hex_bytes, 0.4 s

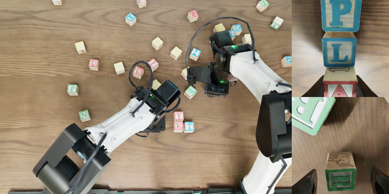R 250 868 332, 0 100 2, 16 -2 99, 56. L 30 860 194, 2 100 3, 100 -3 1, 29. Camera 900, 3 95 32, 100 -3 0

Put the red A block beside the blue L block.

8058018148008008006FA8088048118077FD800DBF
